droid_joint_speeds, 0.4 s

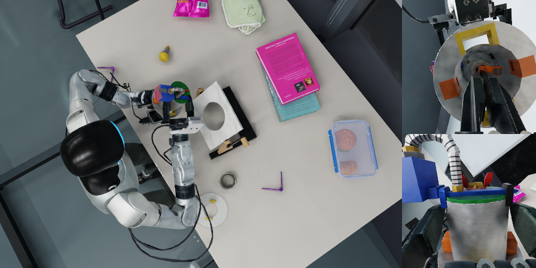R joints -43 -32 37 -27 88 6 -6, 281 72 258, 46 85 26, 75 -22 -62, 71. L joints -29 67 -63 -16 55 36 70, 253 99 217, 41 -60 69, 83 -6 -55, 2. Camera 157 -260 1229, 12 20 -97, 85 -53 0

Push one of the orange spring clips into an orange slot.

[0.00, 0.00, 0.00, 0.00, 0.00, 0.00, 0.00, 0.30, 0.11, -0.36, 0.01, 0.06, -0.11, 0.13, 0.13, 1.00]
